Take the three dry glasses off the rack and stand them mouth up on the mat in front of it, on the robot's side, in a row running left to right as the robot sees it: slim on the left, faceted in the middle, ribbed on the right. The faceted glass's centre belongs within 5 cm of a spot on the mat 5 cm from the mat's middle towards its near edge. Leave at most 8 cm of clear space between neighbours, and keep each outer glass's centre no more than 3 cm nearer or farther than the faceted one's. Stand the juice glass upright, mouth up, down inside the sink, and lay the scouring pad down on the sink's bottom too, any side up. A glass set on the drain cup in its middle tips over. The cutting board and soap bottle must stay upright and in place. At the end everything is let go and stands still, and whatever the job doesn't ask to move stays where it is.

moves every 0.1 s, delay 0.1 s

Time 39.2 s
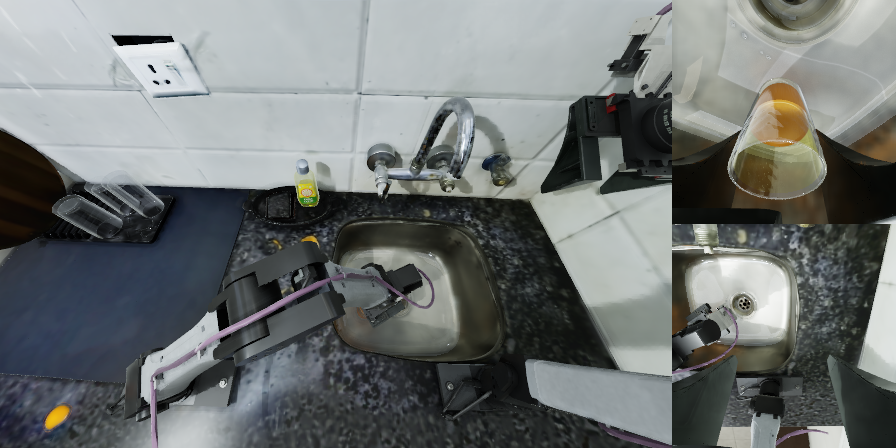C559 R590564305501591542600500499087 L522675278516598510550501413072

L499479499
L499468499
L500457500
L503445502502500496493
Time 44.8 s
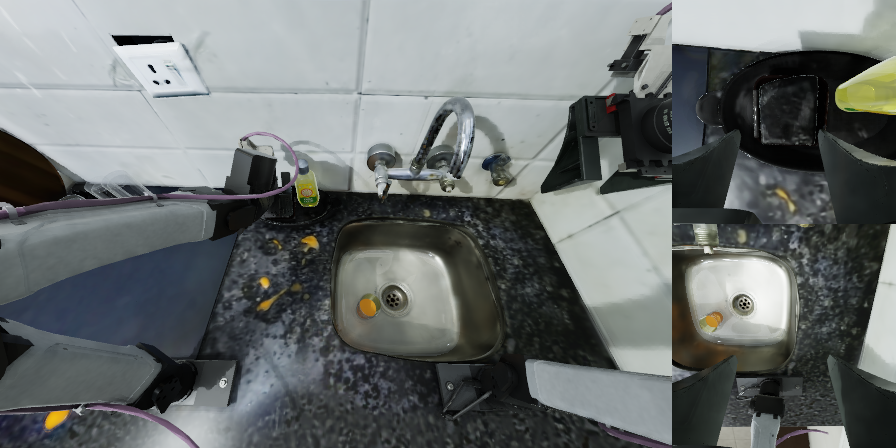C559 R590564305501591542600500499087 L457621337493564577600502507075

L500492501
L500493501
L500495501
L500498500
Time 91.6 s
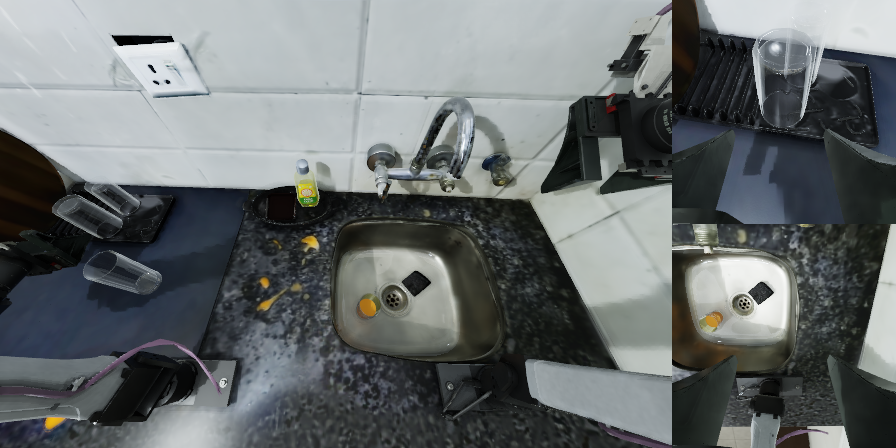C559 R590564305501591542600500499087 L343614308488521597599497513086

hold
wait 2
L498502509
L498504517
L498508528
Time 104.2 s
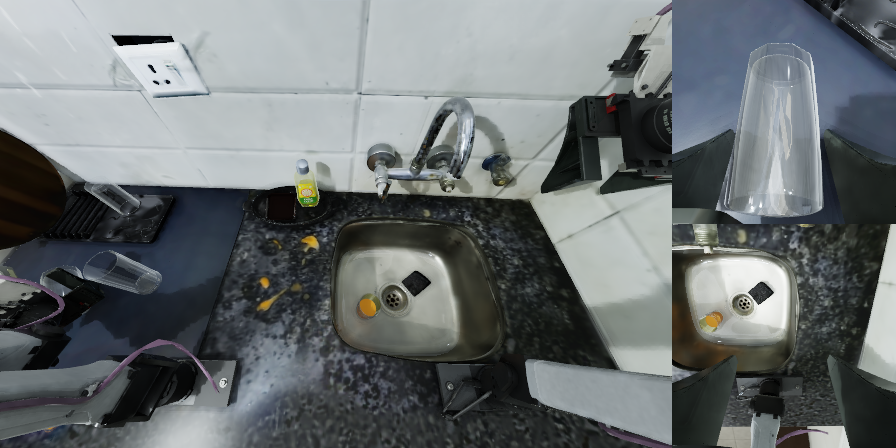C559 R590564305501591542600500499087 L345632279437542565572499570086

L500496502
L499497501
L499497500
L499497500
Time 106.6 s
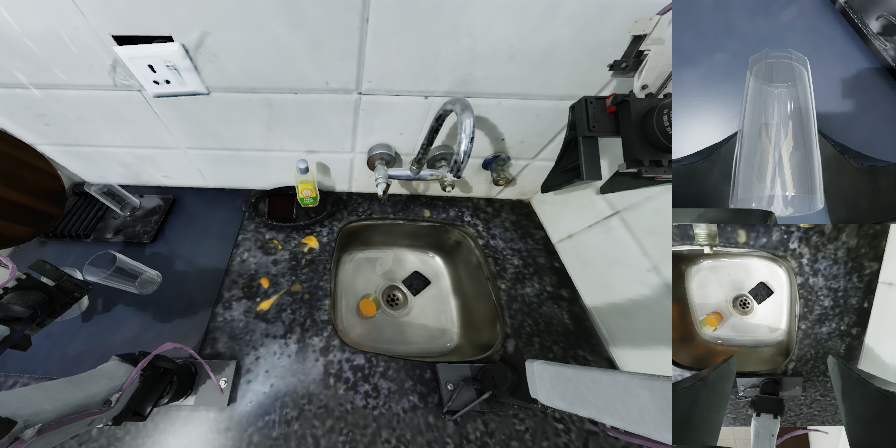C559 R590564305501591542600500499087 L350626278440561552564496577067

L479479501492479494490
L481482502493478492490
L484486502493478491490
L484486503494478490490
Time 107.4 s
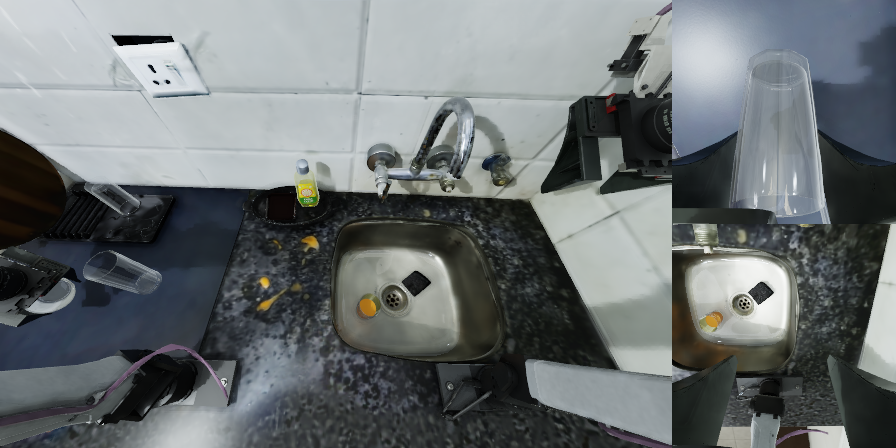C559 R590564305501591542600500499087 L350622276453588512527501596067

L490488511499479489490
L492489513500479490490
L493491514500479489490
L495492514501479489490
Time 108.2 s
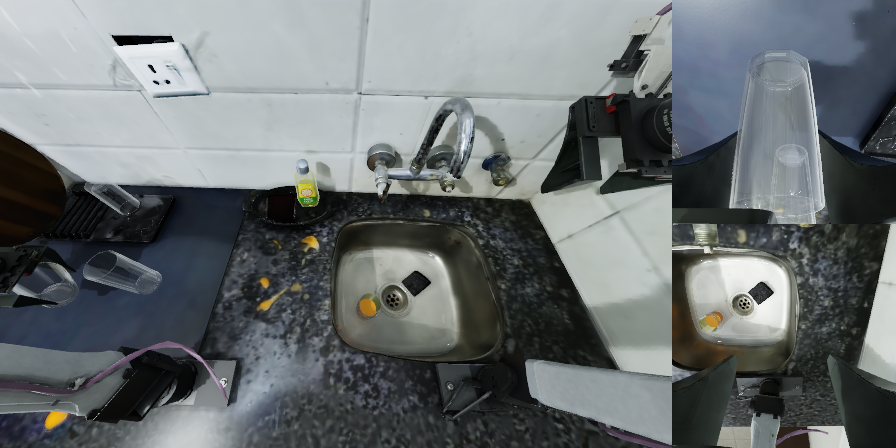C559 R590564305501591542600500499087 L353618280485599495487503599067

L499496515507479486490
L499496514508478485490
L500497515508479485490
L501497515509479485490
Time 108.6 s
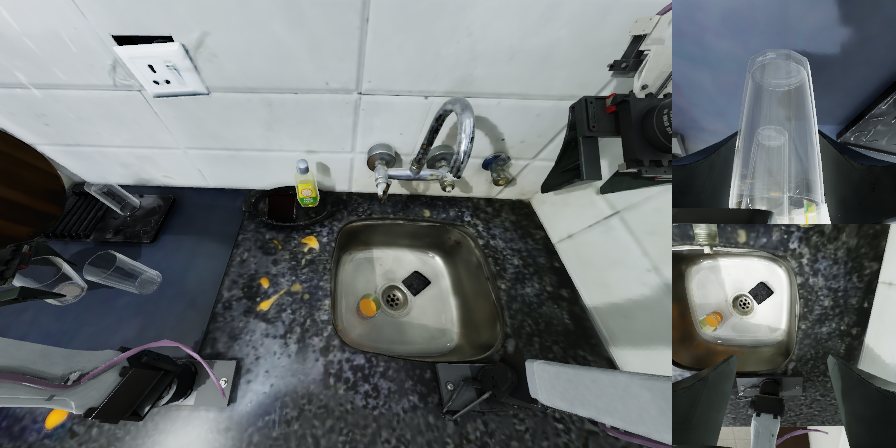C559 R590564305501591542600500499087 L355617282500600497469503595067

L502497516510479485490
L502496516512479485490
L503496516512479485490
L504497517513480484490
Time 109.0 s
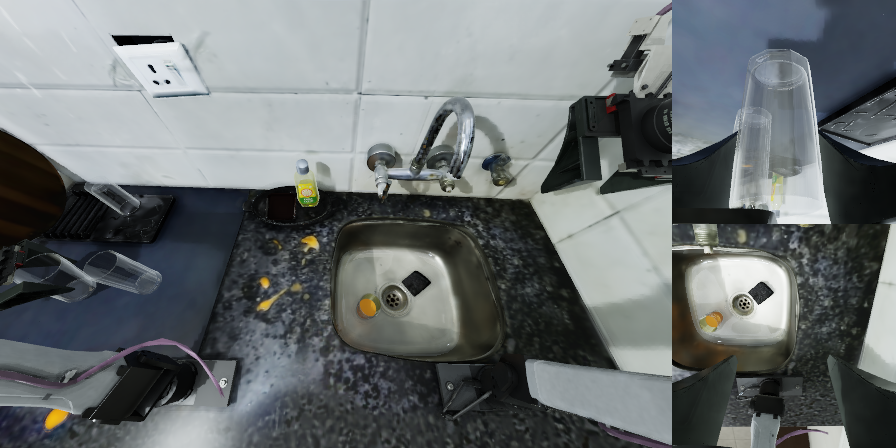C559 R590564305501591542600500499087 L357616285516598507448502585067

L505499517514480484490
L505506514511485486490
L506512510507490489490
L505514508505494492490
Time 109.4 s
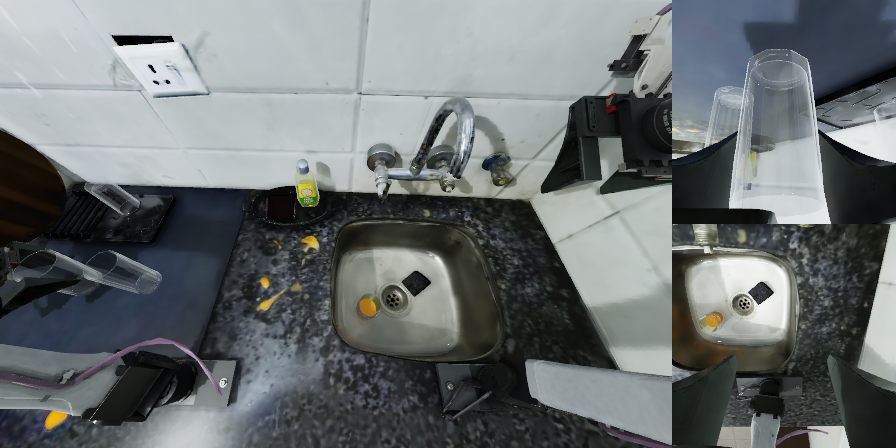C559 R590564305501591542600500499087 L358615288524595521434500575067

L504514506504496493490
L503513505503497494490
L502513504502497494490
L502514503502498495490
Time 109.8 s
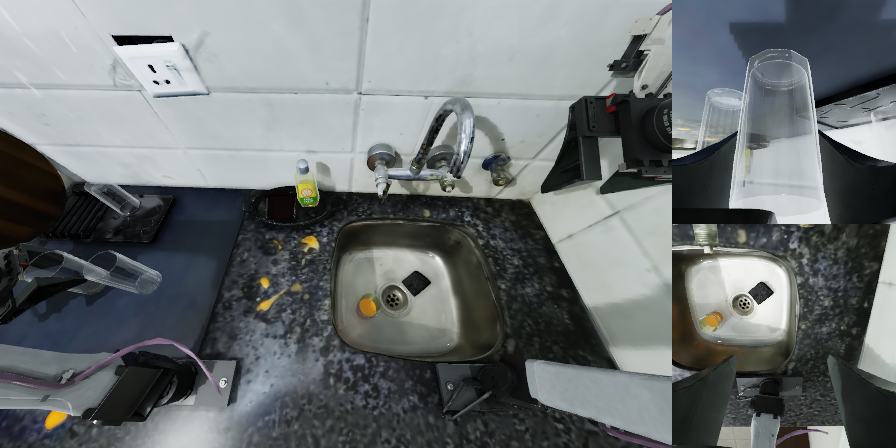C559 R590564305501591542600500499087 L358618289526594524432500573067

L502513502501498495490
L503510502501499495490
L502508502501499495490
L502507502501499495490
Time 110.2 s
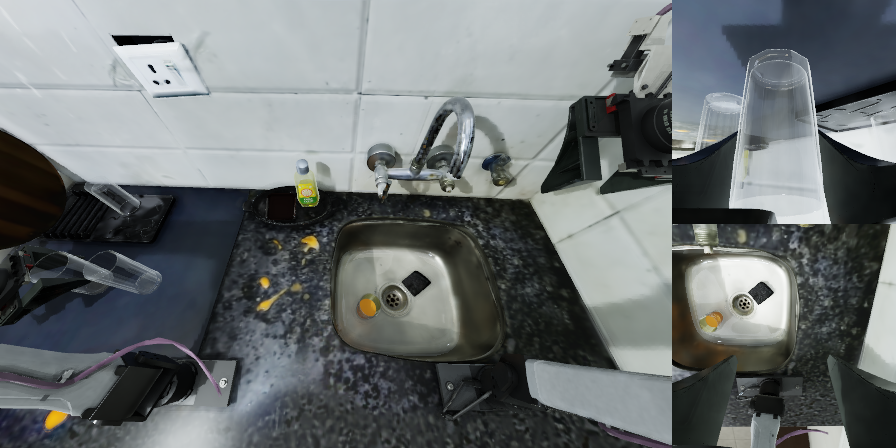C559 R590564305501591542600500499087 L358620289526593524431500573067

L502507502501499495490
L501506503502499496490
L500504503502499497490
L501502502
L501502502
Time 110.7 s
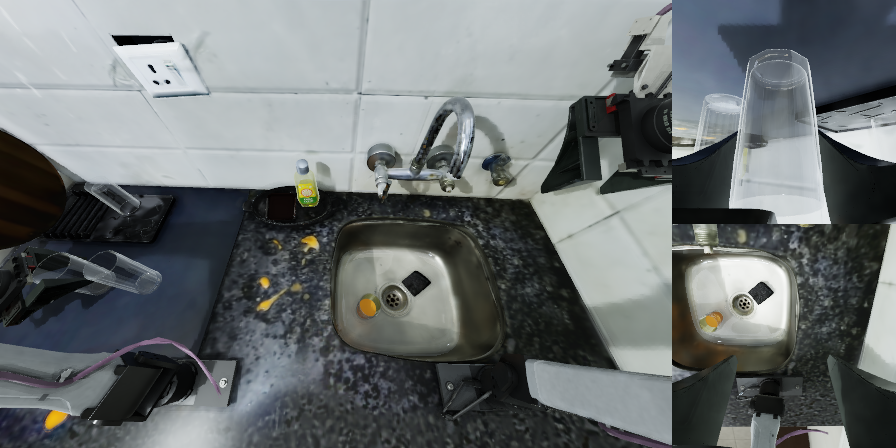C559 R590564305501591542600500499087 L359621289528593525431502572067

L501502502
L501502502
L501502502
L501502502
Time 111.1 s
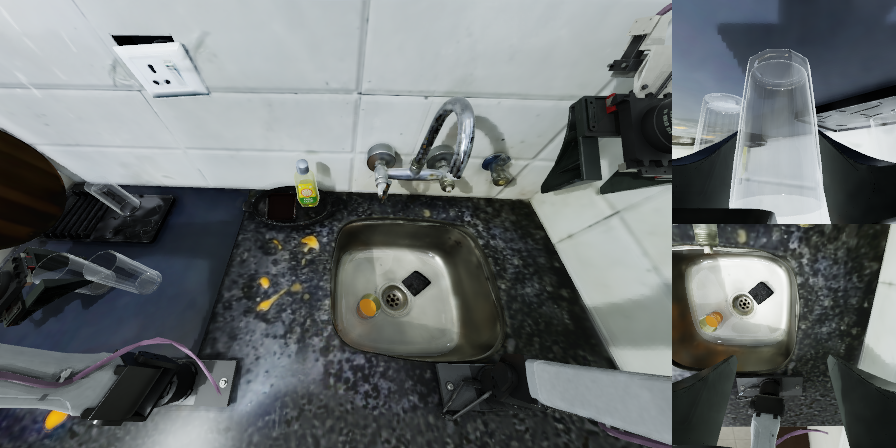C559 R590564305501591542600500499087 L359621289529592526430502572067

L501502502
L501502501
L501502501
L501502500
L500502500
L500502500
L501502500
L500502500
L500502500
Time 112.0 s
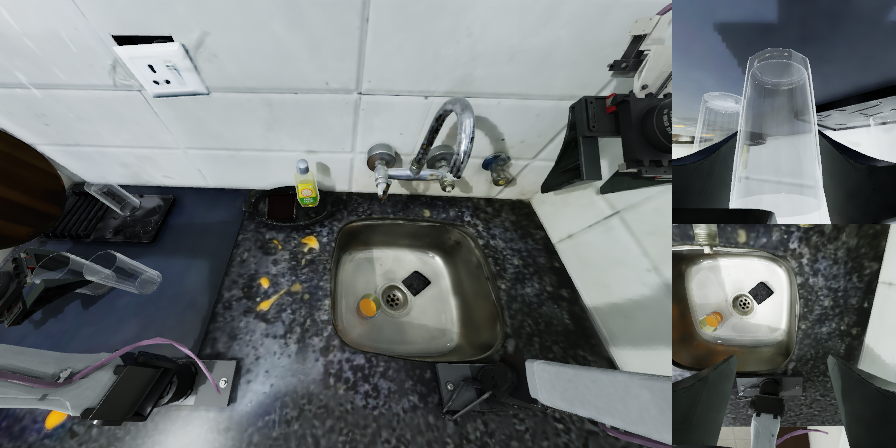C559 R590564305501591542600500499087 L359621289529592527430502571067

L500502500499500500521
L500502500499500500521
L498493497498500501518
L494480493497501503500
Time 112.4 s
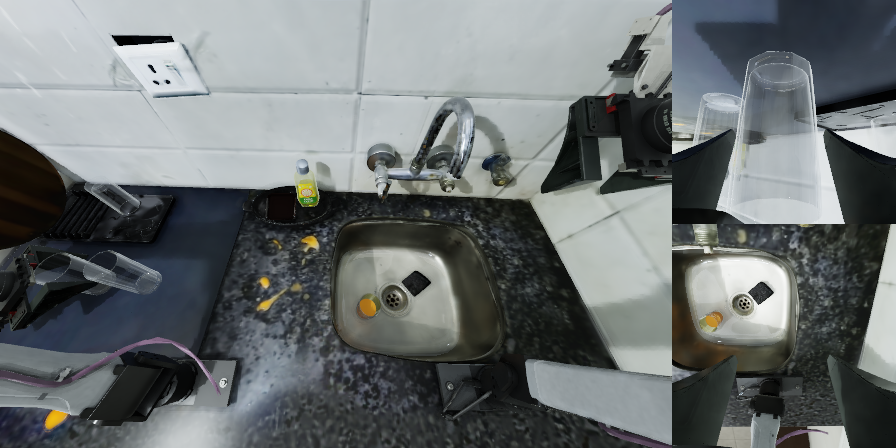C559 R590564305501591542600500499087 L359622289531591527430503571086

L492465493493501509500
L490456494488501515500
L492454493484501521500
L493450495481501526500
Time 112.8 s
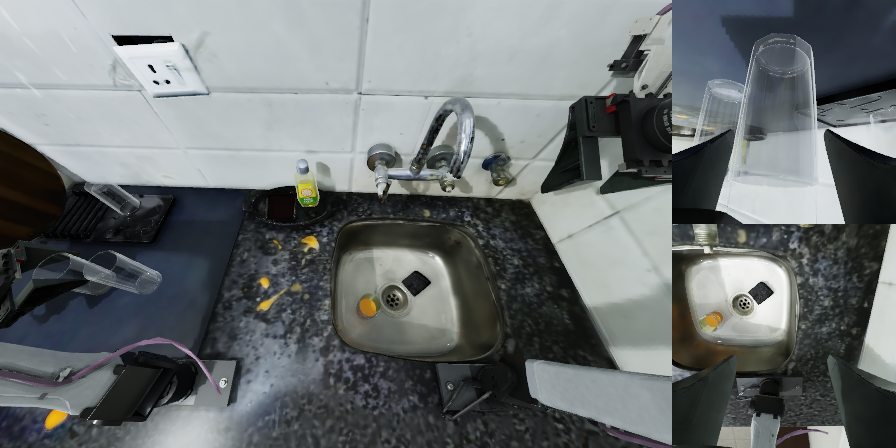C559 R590564305501591542600500499087 L359617289532592524430506571086

L495451495480502527500
L495455493479502527500
L496461492480505526494
L497464491481508526494
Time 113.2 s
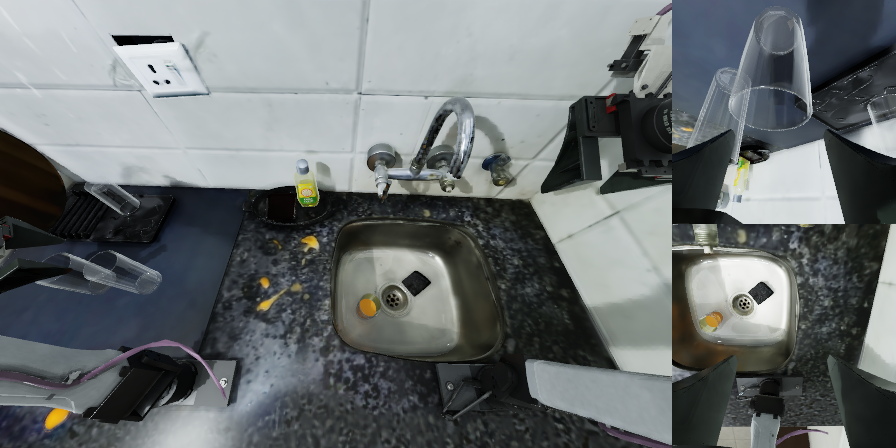C559 R590564305501591542600500499087 L360605292512599505433505574085

L498467491483511526500
L498468492485514526500
L497469494487515526500
L497469496488517526500
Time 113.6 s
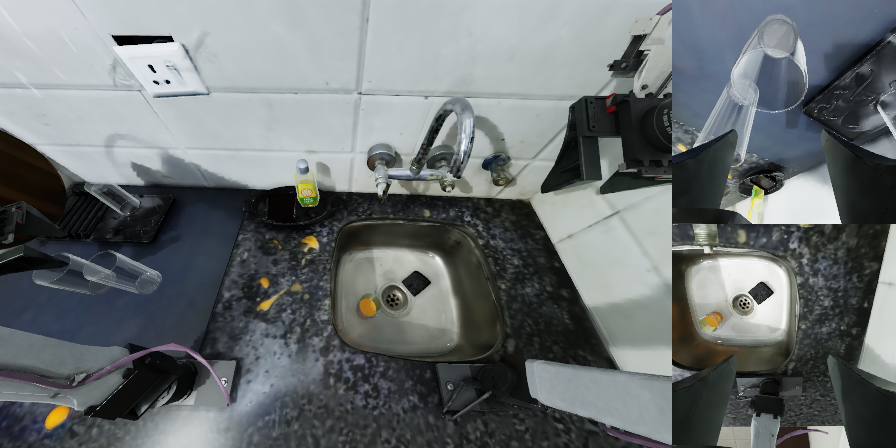C559 R590564305501591542600500499087 L362601293494599490443505582081

L497470499489518526500
L496472501490519526500
L496474503491519526500
L497477503491519525500
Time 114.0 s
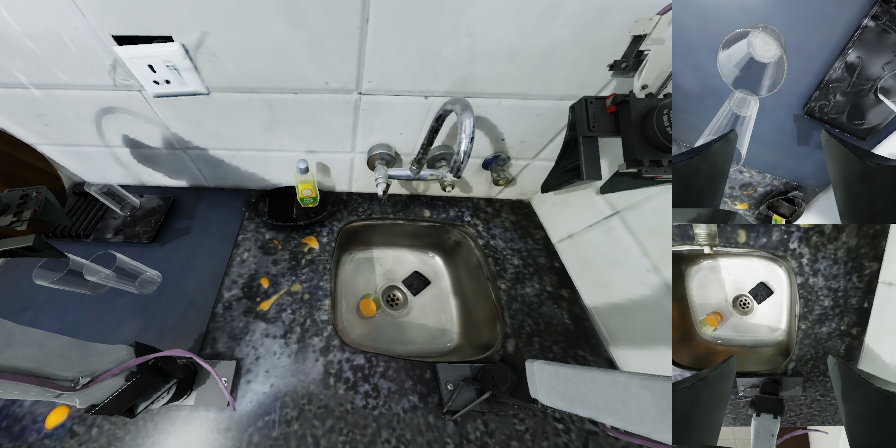C559 R590564305501591542600500499087 L364598298473595486459502591081

L499480504491519525500
L499481505491519525500
L499482507492519526500
L498483509492518527500
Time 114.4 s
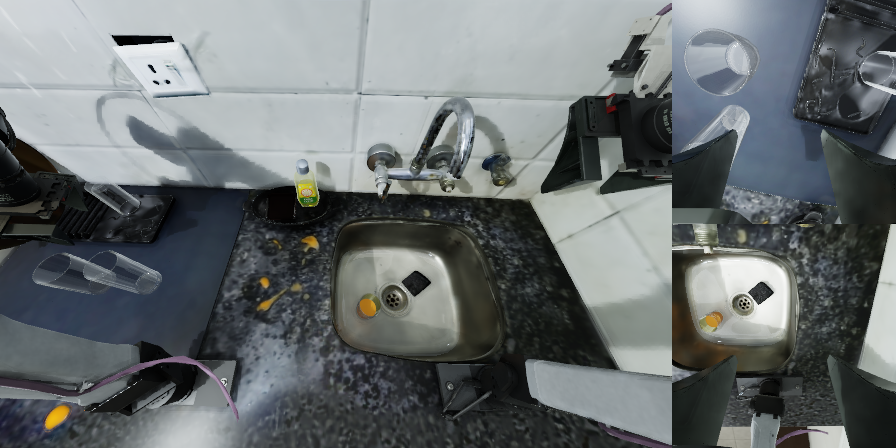C559 R590564305501591542600500499087 L366598306453588491479499598081

L498487511493516527500
L497490514493514528500
L496493514494511528500
L496495515495509529500
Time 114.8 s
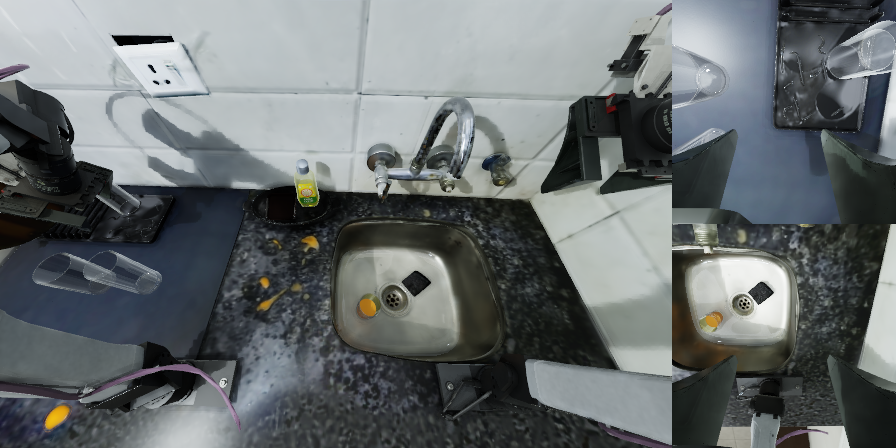C559 R590564305501591542600500499087 L368601317434575501499497600081

L495499514495506528500
L495503513494503527500
L494507513493501525500
L495512512492500524500
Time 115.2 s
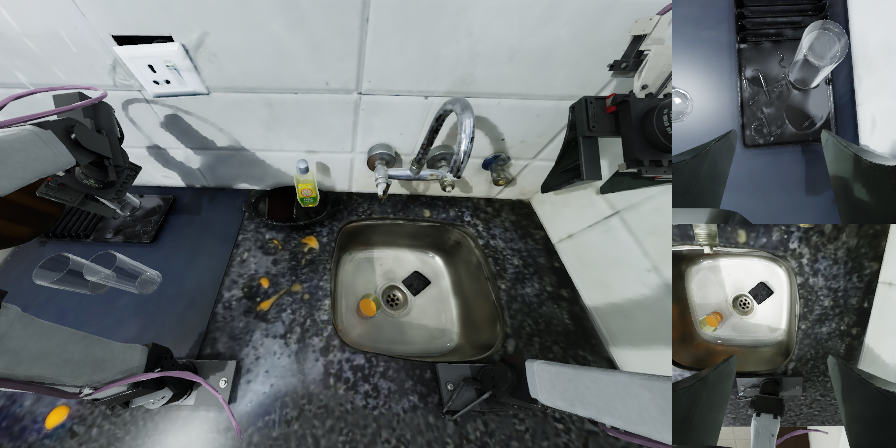C559 R590564305501591542600500499087 L369604328419558512510493599081

L494505502492499519500
L494502500492498518500
L492499502494498517500
L494501503494498517500
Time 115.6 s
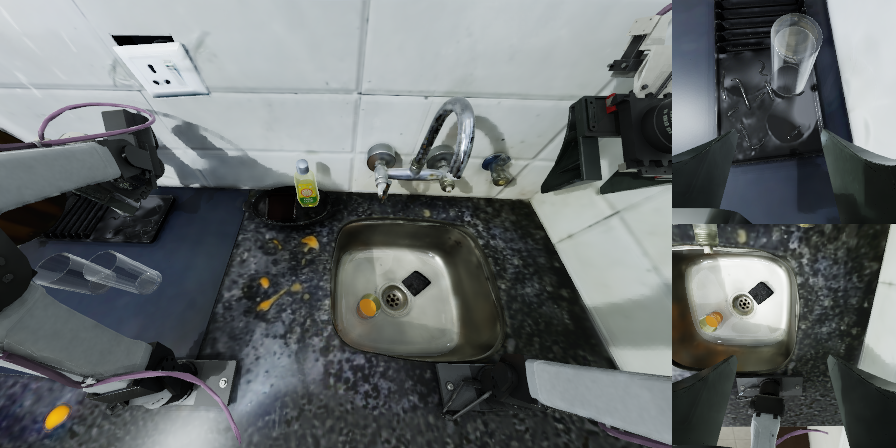C559 R590564305501591542600500499087 L369610335413547514513495599081

L496501496492498513500
L493498493493497512500
L491495494495497511500
L490496493494497510500
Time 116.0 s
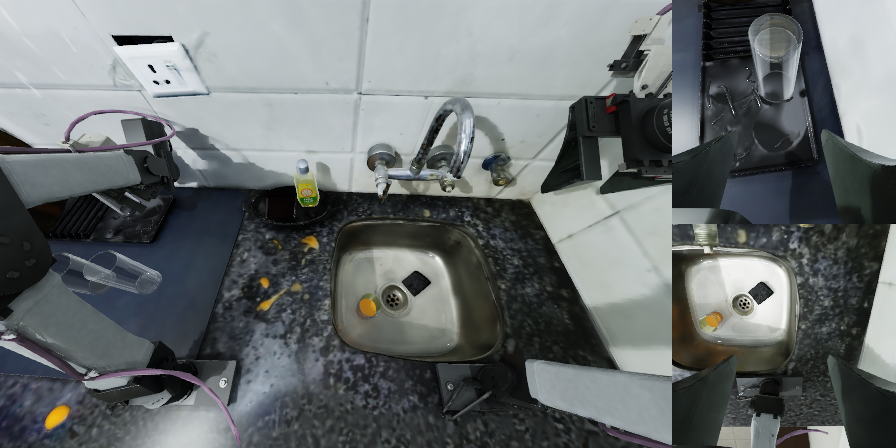C559 R590564305501591542600500499087 L368613340409538516515496599081

L491498491493497508500
L492497490494497508500
L491496490495497507500
L490496489494496506500
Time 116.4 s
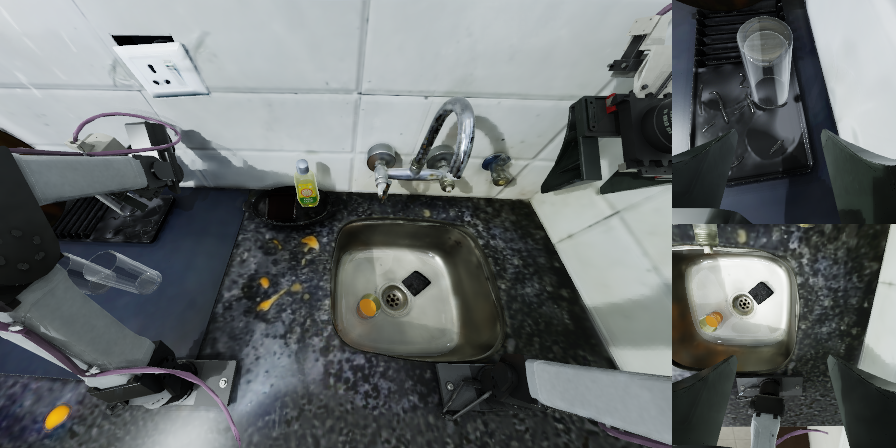C559 R590564305501591542600500499087 L366615342408534517517496598081

L489496488494496505500
L490494488496496505500
L490491488497495505500
L491491487497495505500
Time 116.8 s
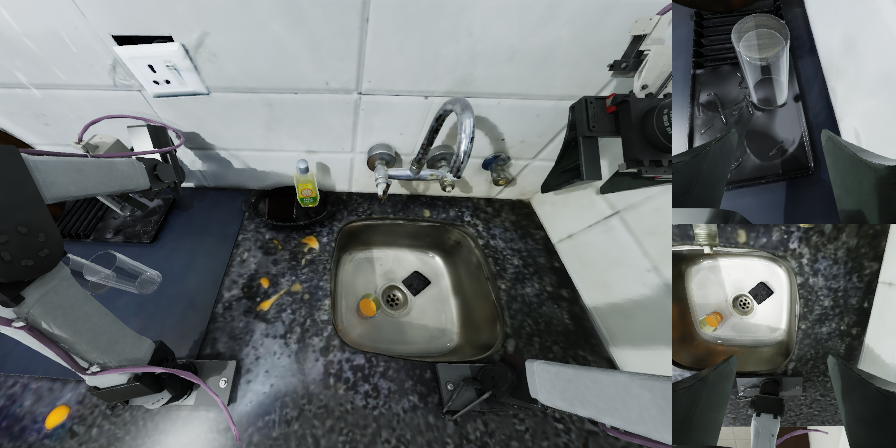C559 R590564305501591542600500499087 L366616342408534517518498598081

L491492487497495505500
L491492487497495505500
L491492487497495505500
L493492488497496504500
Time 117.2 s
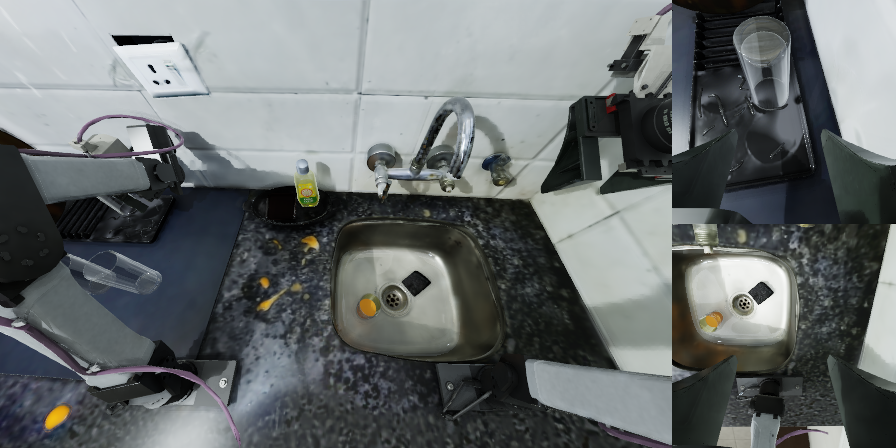C559 R590564305501591542600500499087 L365616342407533516517500599081

L495493492498497503500
L497493496
L499494498
L500495499
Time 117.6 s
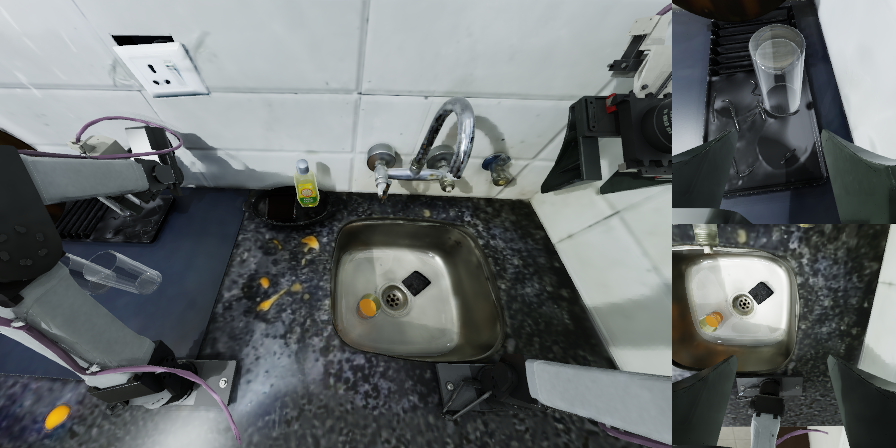C559 R590564305501591542600500499087 L364615339406531512514503599081

L500495500
L500496501
L500496501
L501496501
L501496501
L500496501
L501497501
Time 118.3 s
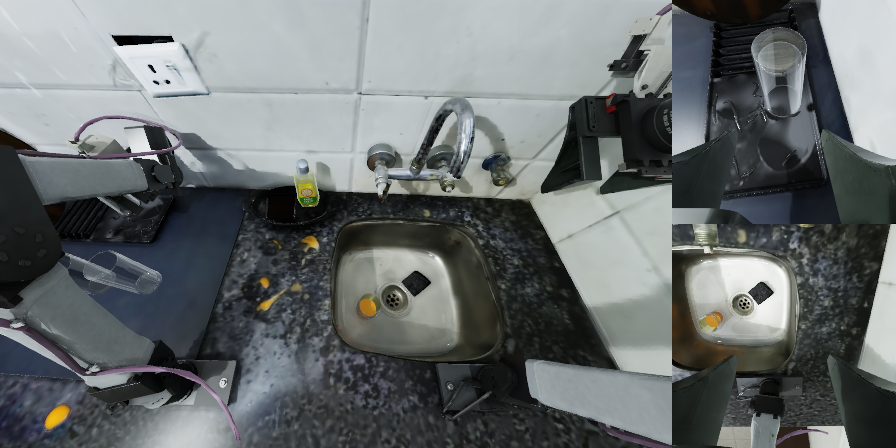C559 R590564305501591542600500499087 L364615339405530512514503599081

L501499501
hold
hold
hold
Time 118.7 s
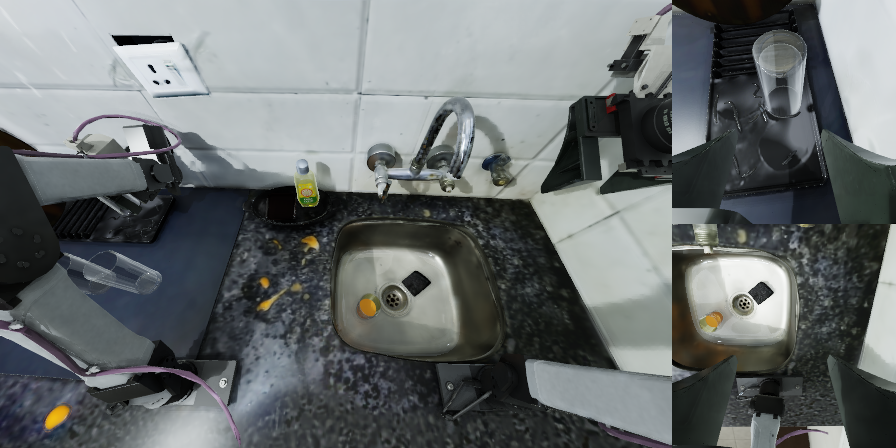C559 R590564305501591542600500499087 L364614339405530512514503599081

L492502502
L483505504
L472509505
L468515505
L477519505496502499500
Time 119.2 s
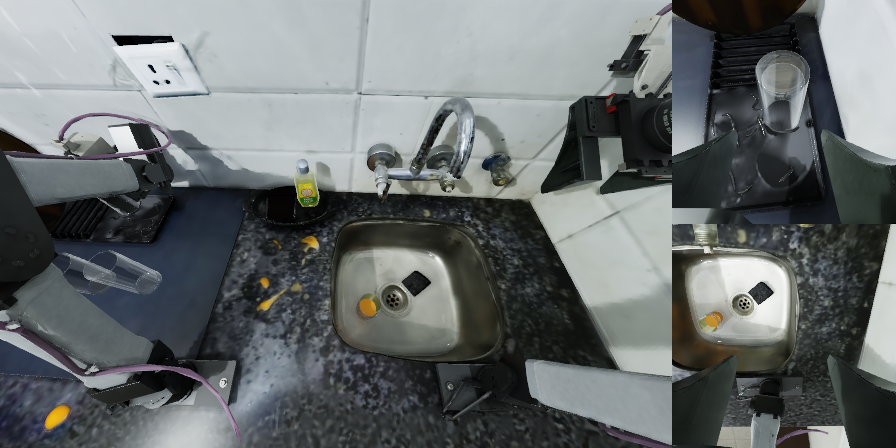C559 R590564305501591542600500499087 L359612340405529512512498599081

L481524508494503498500
L483522510495503498500
L481520511496503498500
L483516511498503499500
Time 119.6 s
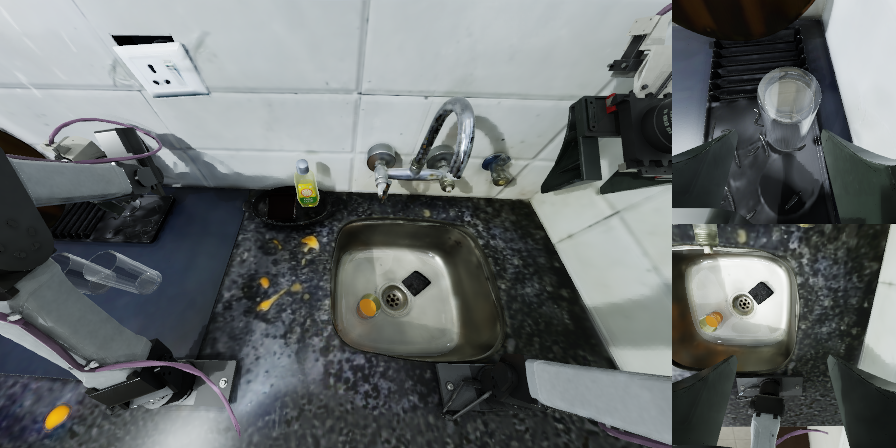C559 R590564305501591542600500499087 L352615339405529511512500599081

L486515511498503499500
L489515511498503499500
L489515511498502499500
L489515510
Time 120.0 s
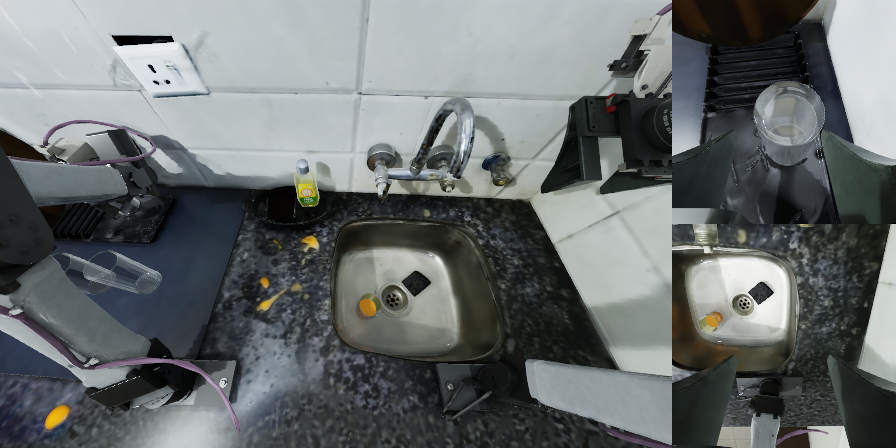C559 R590564305501591542600500499087 L347616340405529512512501599081

L491514510
L491514509
L491514510
L492513509
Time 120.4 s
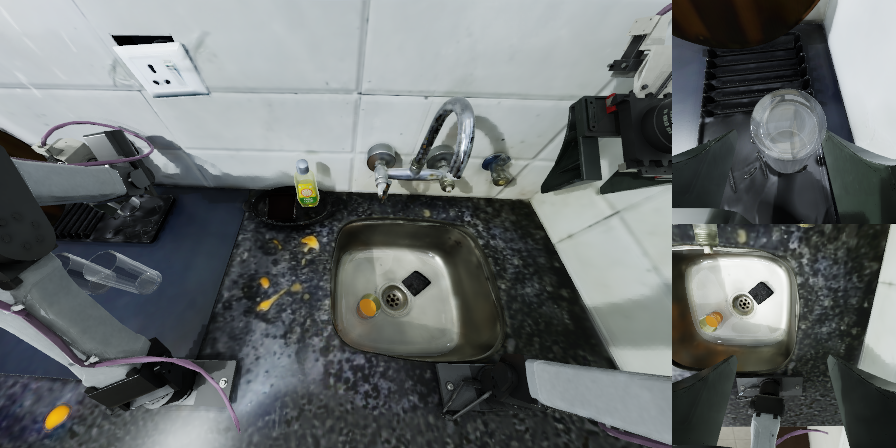C559 R590564305501591542600500499087 L344617340405530512512501599081

L494513509
L496512509
L497512509
L497512509
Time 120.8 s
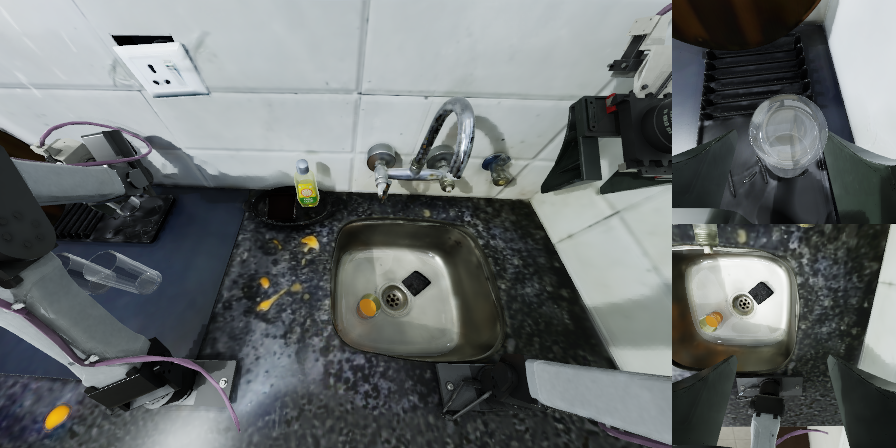C559 R590564305501591542600500499087 L344617340405530512513501599081

L497512509
L498511506
L499506503
L499501502
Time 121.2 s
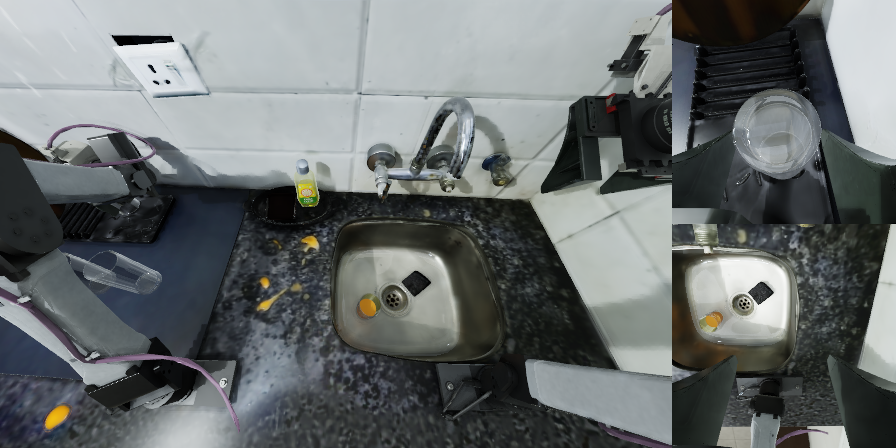C559 R590564305501591542600500499087 L343621342406531512514502599081

L499499501
hold
hold
hold
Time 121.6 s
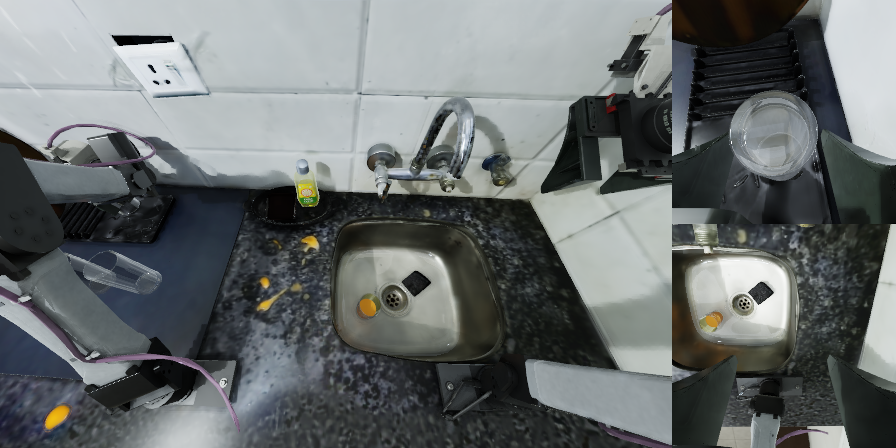C559 R590564305501591542600500499087 L343620343406530513514502599081

L500501500500500500460
L500501500500500500460
L501490499500500500460
L503480499500500499460
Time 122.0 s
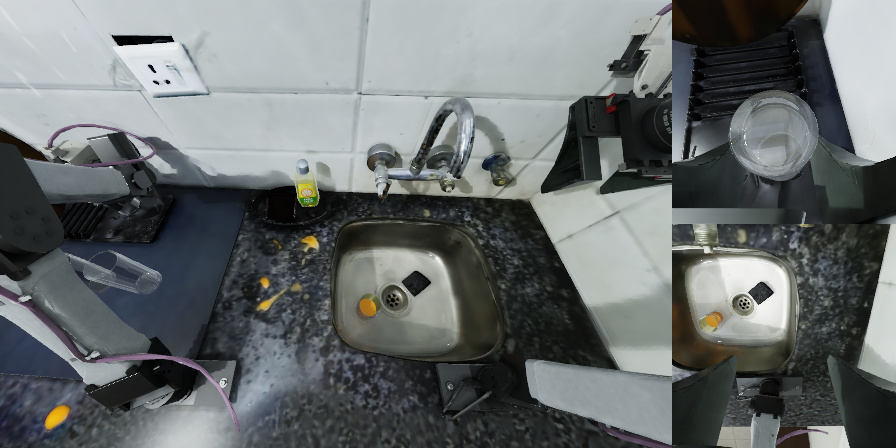C559 R590564305501591542600500499087 L343620343406530513514502599054

L505467493500500496460
L508455486501500494460
L509448480505500492490
L507440479509499491490
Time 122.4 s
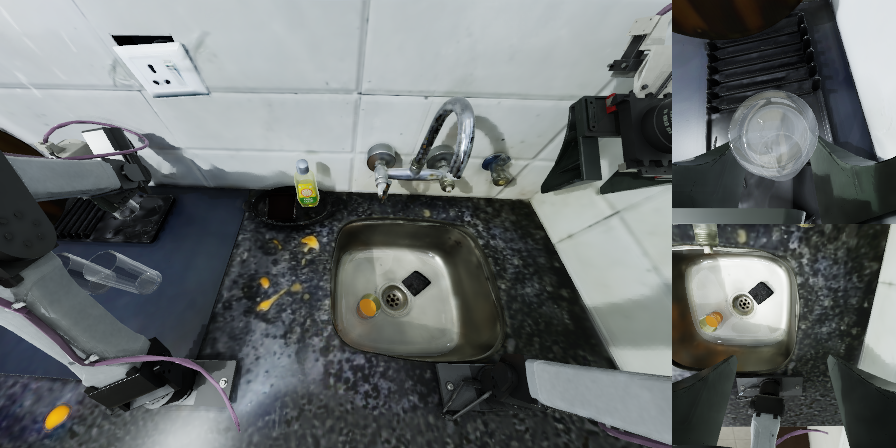C559 R590564305501591542600500499087 L345619338409540509516513598054

L507435479512498490490
L507434479513498490490
L508438479513498490490
L509442478512498489490
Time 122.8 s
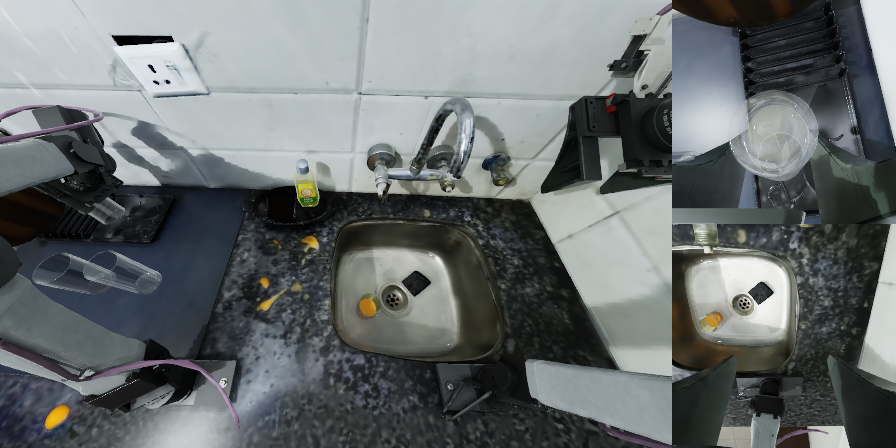C559 R590564305501591542600500499087 L348608327417555507517514598054

L510445477511498489490
L511446477511498489490
L511447476510498489490
L511448474510498489490
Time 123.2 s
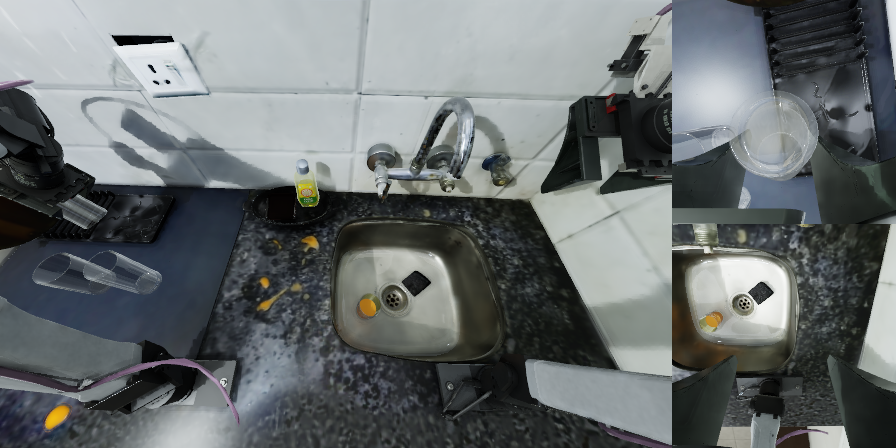C559 R590564305501591542600500499087 L351600319426567505517512598054

L510453471509497488490
L511457468508497487490
L510463466508496487490
L510468465508496487490
